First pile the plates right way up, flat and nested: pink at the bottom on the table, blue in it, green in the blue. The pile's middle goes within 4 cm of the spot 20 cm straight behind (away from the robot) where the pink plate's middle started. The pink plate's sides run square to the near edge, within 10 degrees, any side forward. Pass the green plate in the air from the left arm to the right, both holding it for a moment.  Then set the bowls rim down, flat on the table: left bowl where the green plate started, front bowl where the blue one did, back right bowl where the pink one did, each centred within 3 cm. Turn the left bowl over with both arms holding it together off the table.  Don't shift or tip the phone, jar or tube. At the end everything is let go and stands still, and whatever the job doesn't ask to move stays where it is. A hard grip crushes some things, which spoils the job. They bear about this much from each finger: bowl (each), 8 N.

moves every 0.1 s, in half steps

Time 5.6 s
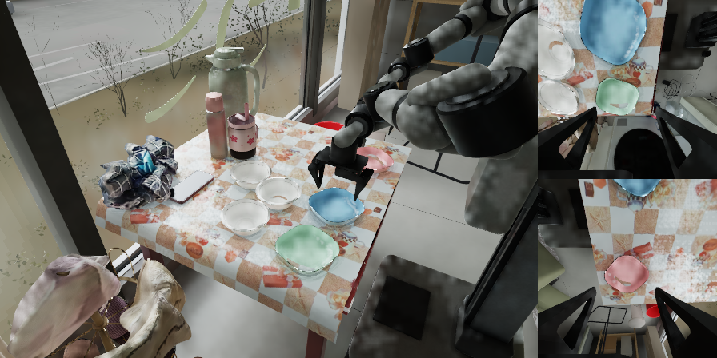C536 R583625490496600503412496547089e659539511 L542627411500600501587501450089e562540336

R516514515500486504460
R528528527500472511460 L503500503
R547538539502468512460 L505500504
R547540539502468512478 L503500503
R544538541502470512495 L503500503
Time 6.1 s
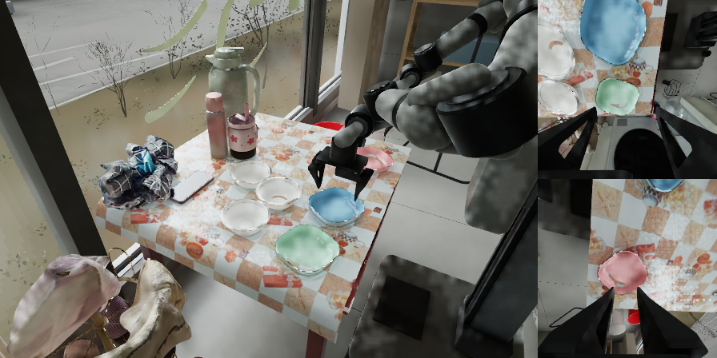C536 R589632496486599501404486523034e669534508 L542627411500600501587501450089e562540336

R545538542500470511500e529472482
R544538540500468511500e522478483
R536530545503468514500
R525524545504466517500
R541536538502468512500
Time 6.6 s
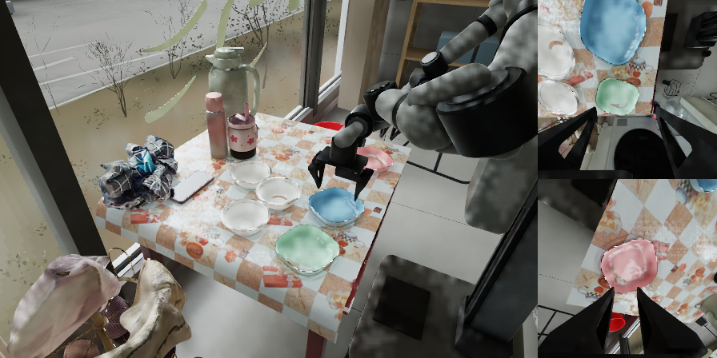C536 R600641505476597495403476494034e674530505 L542627411500600501587501450089e562540336

R540536534501470509500
R532528528501474509500
R521520522501480509500
R513512512498490506500
R510510508498490504500
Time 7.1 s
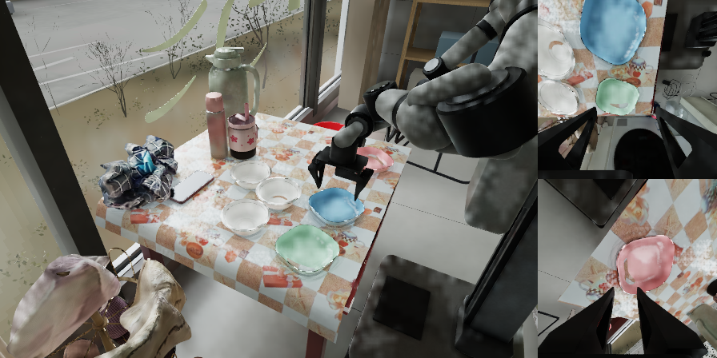C536 R607647510472595491407470478034e674532506 L542627411500600501587501450089e562540336

R507510509500488504500
R509512510500490504500
R508510507498492504500
R503506503498492504500
R500506504498492504500
